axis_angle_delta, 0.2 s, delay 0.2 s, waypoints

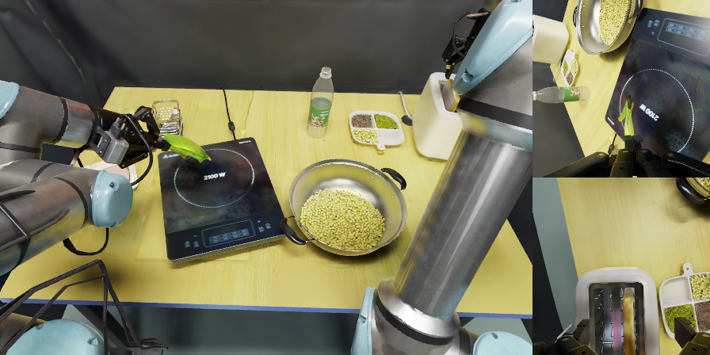R 680 -474 243, 0 0 -100, 17 99 0, 88. L 413 250 236, 51 -52 -69, -48 49 -73, 2. Camera -110 28 723, 67 1 -74, 2 -100 1

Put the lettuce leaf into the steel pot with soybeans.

right position: 0.0 0.0 0.0; rotation: -0.02 -0.56 0.83 0.4
left position: 3.3 -13.9 -2.0; rotation: 0.28 0.02 -0.96 5.0; gripper: 0.0
